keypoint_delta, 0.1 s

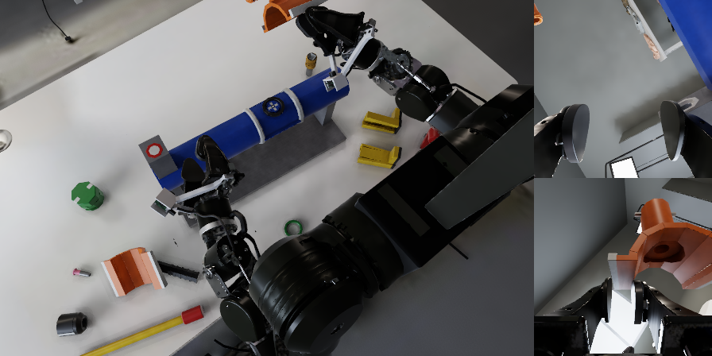R 67 495 495, -87 -50 4, -43 79 44, 23. L -118 578 276, -31 2 95, -51 84 -18, 65. Camera 852, 0 93 37, 100 0 0

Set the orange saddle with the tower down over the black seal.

R499473509480546452494522448 L521497521502478506487478490
